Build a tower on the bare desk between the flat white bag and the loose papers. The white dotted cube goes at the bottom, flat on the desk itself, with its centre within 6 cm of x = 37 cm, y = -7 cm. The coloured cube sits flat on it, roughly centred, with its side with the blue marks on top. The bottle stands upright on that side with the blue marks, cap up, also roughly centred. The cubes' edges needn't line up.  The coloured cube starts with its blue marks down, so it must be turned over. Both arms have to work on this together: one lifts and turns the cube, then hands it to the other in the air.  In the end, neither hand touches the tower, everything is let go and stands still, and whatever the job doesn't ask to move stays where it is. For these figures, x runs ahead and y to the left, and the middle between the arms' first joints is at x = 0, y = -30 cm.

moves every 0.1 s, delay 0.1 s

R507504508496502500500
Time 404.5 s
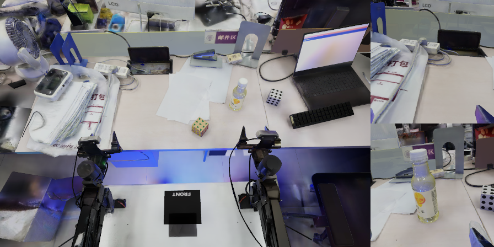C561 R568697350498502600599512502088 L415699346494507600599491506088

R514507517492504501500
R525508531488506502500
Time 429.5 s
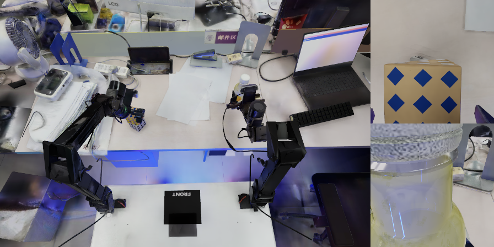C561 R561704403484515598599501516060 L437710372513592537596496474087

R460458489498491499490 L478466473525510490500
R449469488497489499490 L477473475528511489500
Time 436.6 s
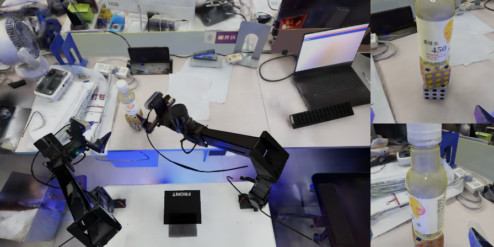C561 R459679365419515556557501582086 L417689347550531580585498447087

hold
hold
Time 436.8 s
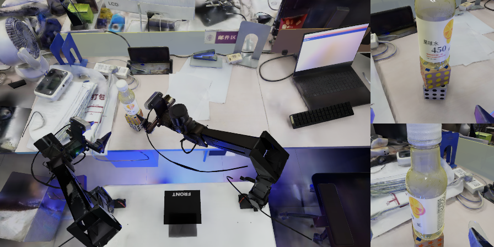C561 R459679365419515556557501582086 L417689347550531580585498447087

done
